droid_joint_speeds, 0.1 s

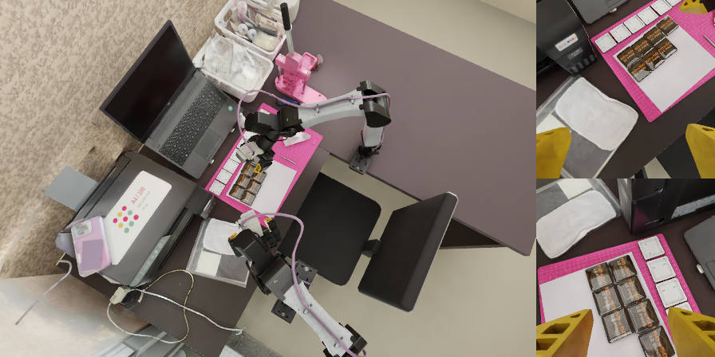R joints 33 105 81 -29 -26 -31, 356 4 161, 22 66 -72, 95 -31 1, 59. L joints -16 54 58 -57 12 15, 229 206 230, 51 -36 -78, -58 -82 0, 94. Camera 145 247 1147, 13 -22 -97, -87 -49 0

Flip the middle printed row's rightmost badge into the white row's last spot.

[-0.09, -0.33, -0.28, -0.03, -0.04, 0.00, 0.38, 0.00, 0.00, 0.00, 0.00, 0.00, 0.00, 0.00]
